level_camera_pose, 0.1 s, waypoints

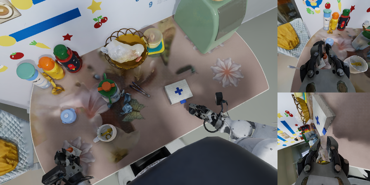R 271 856 152, -65 50 56, 36 86 -35, 20. L -313 724 -60, -60 19 78, 79 -1 61, 5. Camera 914, 0 97 26, 100 0 0
R568714288435550556536586465020 L422681235440519578579499561005

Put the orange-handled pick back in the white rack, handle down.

R568714288435550556536586465019 L418683231435520574575500566000
